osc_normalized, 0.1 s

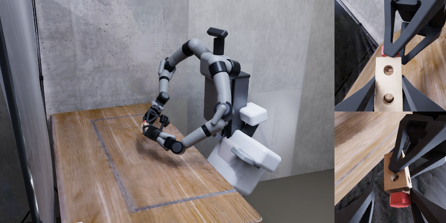R 430 45 132, 64 69 -33, -26 60 75, 44. L 444 88 120, 29 -96 2, -75 -24 -61, 29. Camera 892 1711 831, -31 -89 -34, -94 33 0

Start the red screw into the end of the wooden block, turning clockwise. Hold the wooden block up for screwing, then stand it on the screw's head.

[0.000, 0.003, 0.002, -0.022, 0.101, 0.067, 0.01, 0.000, 0.000, 0.000, 0.000, 0.000, 0.000, 1.00]
